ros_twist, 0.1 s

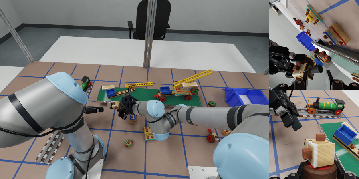R 375 165 191, 44 61 -66, 90 -35 27, 51. L 360 281 178, 22 -96 -20, 64 29 -71, 34. Camera -110 57 897, 67 3 -74, 6 -100 1

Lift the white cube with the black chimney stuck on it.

right_twist: {linear: {x: 0.002, y: 0.051, z: -0.036}, angular: {x: -0.18, y: -0.05, z: -0.68}}
right_gripper: {position: 0.011}
left_twist: {linear: {x: 0.000, y: 0.000, z: 0.000}, angular: {x: 0.00, y: 0.00, z: 0.00}}
left_gripper: {position: 0.034}
